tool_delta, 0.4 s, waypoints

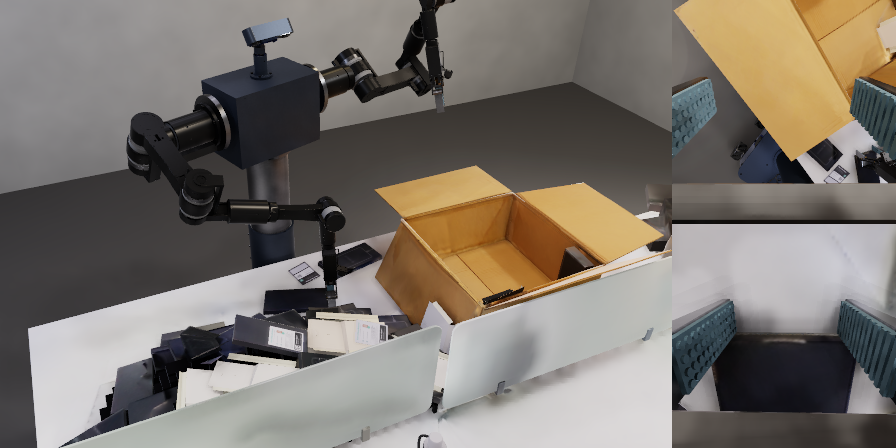R -14 1333 1528, 4 100 -1, 7 -1 -100, 68. L 341 864 1923, 20 96 -22, -17 -19 -97, 84. Camera 1344, 0 56 83, 100 0 0

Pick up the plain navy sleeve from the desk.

R476501499501497502502 L500500500
